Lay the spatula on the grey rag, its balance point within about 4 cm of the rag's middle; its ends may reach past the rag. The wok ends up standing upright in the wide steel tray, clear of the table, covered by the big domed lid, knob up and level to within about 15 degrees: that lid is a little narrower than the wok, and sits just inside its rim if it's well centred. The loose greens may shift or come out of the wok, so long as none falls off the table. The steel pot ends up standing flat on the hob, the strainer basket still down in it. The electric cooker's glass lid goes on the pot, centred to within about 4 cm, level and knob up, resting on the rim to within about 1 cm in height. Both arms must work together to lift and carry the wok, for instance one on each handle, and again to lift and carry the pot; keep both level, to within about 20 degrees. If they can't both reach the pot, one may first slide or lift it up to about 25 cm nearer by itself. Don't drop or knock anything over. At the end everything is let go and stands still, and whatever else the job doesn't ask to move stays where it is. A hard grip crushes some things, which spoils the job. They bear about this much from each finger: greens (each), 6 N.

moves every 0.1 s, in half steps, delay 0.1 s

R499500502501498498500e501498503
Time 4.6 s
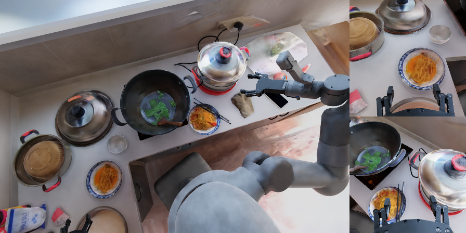C573 R574647332429557541549498587071e644657246 L407683204480559579596497526071e486668116

R493500508506496494500e501494510
R482500515513490489500e504490521
R472500523518484485500e504484533
R461500526523478481500e505478542
R454500531529474475500e504474551
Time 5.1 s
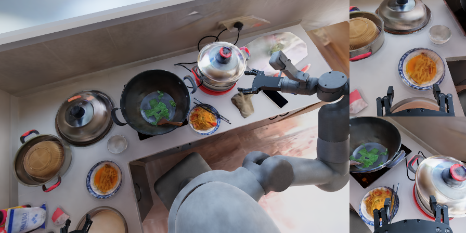C573 R569647337430558542538481590071e645654252 L407683204480559579596497526071e486668116

R442502531532468473500e502470559
R429504530536462470500e498466566
R420506525539456470500e492464572
R408510518540450468500e486464578
R402514509541448466500e480462581
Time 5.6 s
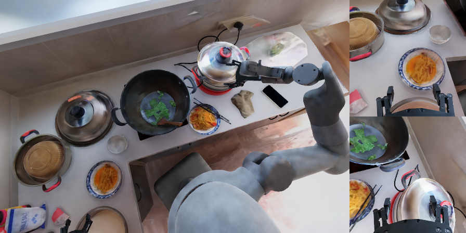C573 R551647344433563539496445583071e643646269 L407683204480559579596497526071e486668116

R394520498543442467500e474462582
R390528486542436469500e466464582
R390536474540434468500e458464582
R392542462540432468500e452466581
R398550452537430469500e448470576
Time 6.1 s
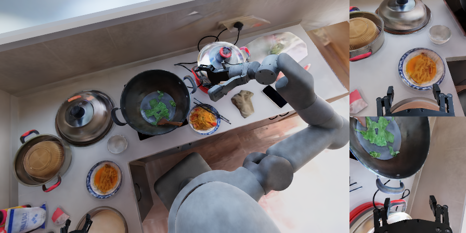C573 R524654340433570526440429537071e634637289 L407683204480559579596497526071e486668116

R406554442534430469500e443472573
R417554437532432473500e440476567
R429560435530432473500e438480558
R441562435525434473500e438484554
R452560437523440477500e438486547
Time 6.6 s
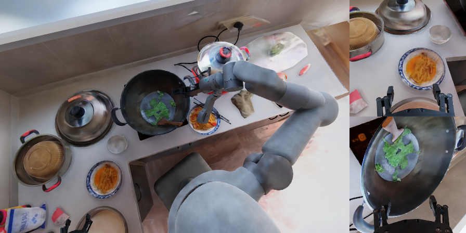C573 R504668325442581510421446472071e620632305 L407683204480559579596497526071e486668116

R463556441520444477500e443490538
R474552445517450480500e448492532
R482544457515458483500e455494525
R486536464512466488500e464496518
R490526473508476491500e473498514
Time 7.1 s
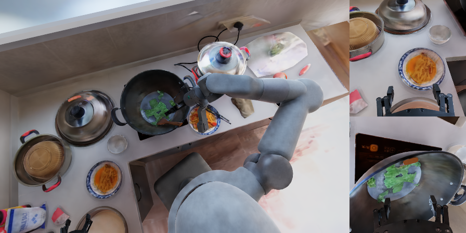C573 R497680313453588501434466433071e608629313 L407683204480559579596497526071e486668116

R496516484504486493500e483500509
R500508493502494497500e494500503
hold
hold
hold
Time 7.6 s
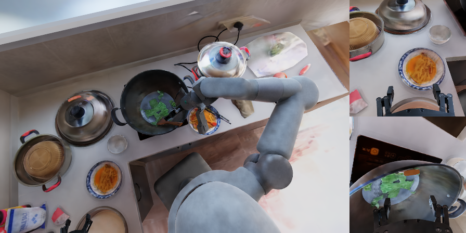C573 R497682311456590500437469429071e606629314 L407683204480559579596497526071e486668116

hold
R501510494500500500463
R502522489500500500463
R504528486498500499474
R504528486498500499492e505484496
R504528486e506478494
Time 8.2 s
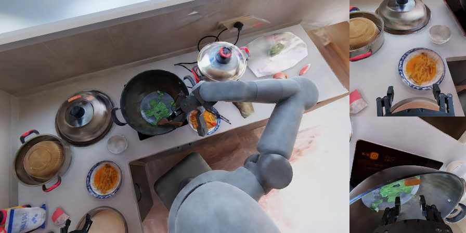C573 R497687308456590499437469429034e606630314 L407683204480559579596497526071e486668116

R504524489
R503524488
R499526490
R496528491
R494530490e492484502
